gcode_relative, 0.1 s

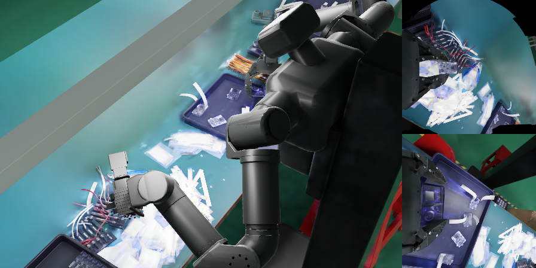R 269 -241 70, -25 33 -91, 82 57 -2, 104. L 297 416 91, 43 -30 -85, -57 -82 0, 40. Camera -427 951 1253, 45 -55 -70, -77 -64 0

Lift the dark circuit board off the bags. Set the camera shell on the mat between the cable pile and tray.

T1 G91 G1 X11.3 Y8.4 Z1.5 A0.0 B0.0 C0.0 S86.7
T2 G91 G1 X3.7 Y-9.9 Z1.4 A-0.2 B0.0 C-2.5 S26.9
